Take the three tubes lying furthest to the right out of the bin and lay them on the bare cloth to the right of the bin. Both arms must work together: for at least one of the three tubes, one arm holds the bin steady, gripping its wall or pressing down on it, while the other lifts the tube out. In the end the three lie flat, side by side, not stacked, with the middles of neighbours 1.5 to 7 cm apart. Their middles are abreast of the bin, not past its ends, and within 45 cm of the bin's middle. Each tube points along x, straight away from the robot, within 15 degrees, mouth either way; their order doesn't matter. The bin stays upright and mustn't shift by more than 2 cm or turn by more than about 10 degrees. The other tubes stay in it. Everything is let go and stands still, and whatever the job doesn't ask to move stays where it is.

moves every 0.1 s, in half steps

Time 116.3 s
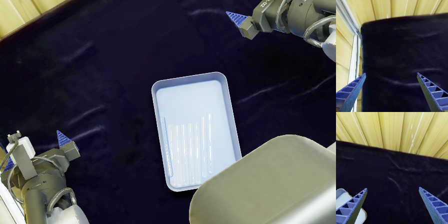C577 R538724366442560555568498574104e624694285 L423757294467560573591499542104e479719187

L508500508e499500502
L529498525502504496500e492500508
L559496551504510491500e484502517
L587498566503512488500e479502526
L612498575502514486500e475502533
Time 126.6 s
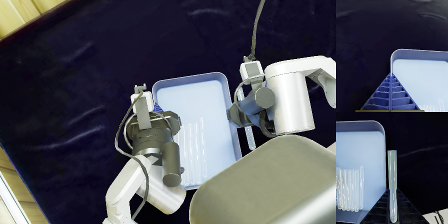C577 R544762306489598514598508518014e614686305 L490771319499566575598485515002e457714212

R536500532503490499490
R538502529501490498490
R549502538499484497490
R562502549502482496490
R537502531503490499490
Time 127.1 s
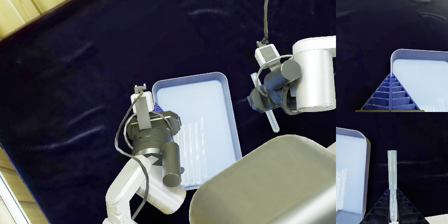C577 R556762317489598513594507533014e624672305 L490771319499566575598485515002e457714212

R537508531501490498490
R549514540501482498490
R562516549502482496490e522464489
R538510529502492496490e513484490
R526530521502492496490
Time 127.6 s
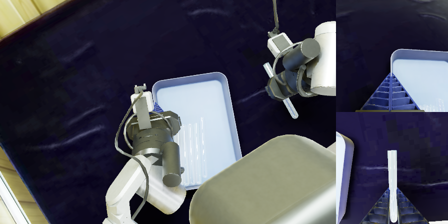C577 R566765324489599512589505545014e628666303 L490771319499566575598485515002e457714212

R524554521501480498490
R530562521501480498490
R521552513502492496490
R511544505
R504526502
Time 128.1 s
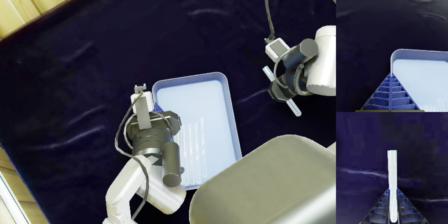C577 R570778327489599511585504553014e627672302 L490771319499566575598485515002e457714212

R505514504
R502506505502498501514
R501504503502498501511
R504502502500500500508
R504502502
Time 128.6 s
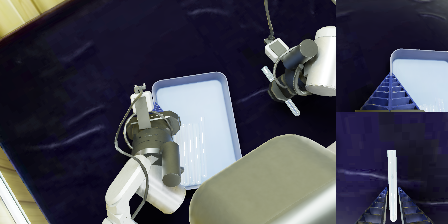C577 R570779327488599511584504554024e627672302 L490771319499566575598485515002e457714212

R504502502
hold
R502472501
R502444501
R487424495
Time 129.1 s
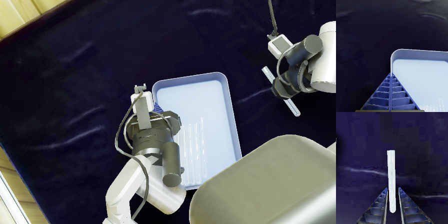C577 R570773328489599511584504553024e628668303 L490771319499566575598485515002e457714212

R478416486
R482448492
R491482501e503500497
Re502508494
hold
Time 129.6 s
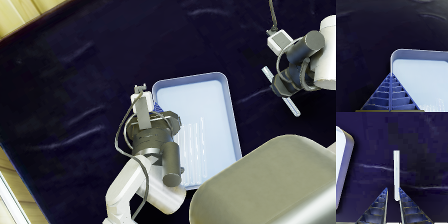C577 R568763326489599511584504554024e628663304 L490771319499566575598485515002e457714212

hold
hold
R475494481500508500500
R452488465499514502500
R444488464500512504500
R448492463501514503500
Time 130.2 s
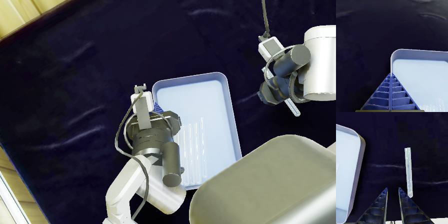C577 R559761320489599512589504544024e625670304 L490771319499566575598485515002e457714212

R443496459499516502500
R444496462498514504500
R446498463501514503500
R443500459501516503500
R445500460498514504500
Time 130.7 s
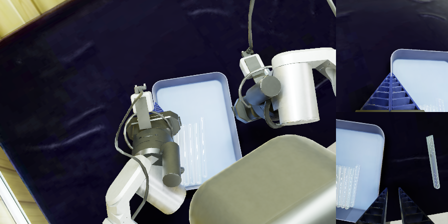C577 R546761309489599513595507530024e615685305 L490771319499566575598485515002e457714212

R446502463499514502500
R444502462501516503500
R447502461499514502500
R449508461499514502500
R447512465501514503500
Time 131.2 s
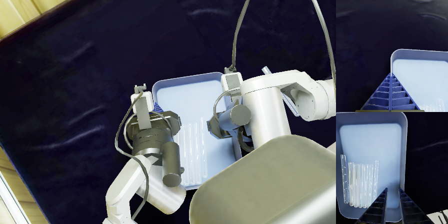C577 R532762299489598514598509516024e602697304 L490771319499566575598485515002e457714212

R454512466499514502500e447518508
R472508480500508500500e466498520
R480516490500504500500
R483524489499508502500
R484522491499508502500
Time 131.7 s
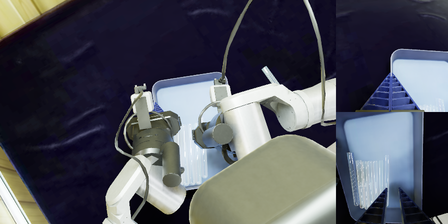C577 R525766295489598515599510508024e594700304 L490771319499566575598485515002e457714212

R489520489500506500500e484498508
R490516494e485492515
R492512499500502500500
R493510497500504500500
R493510497
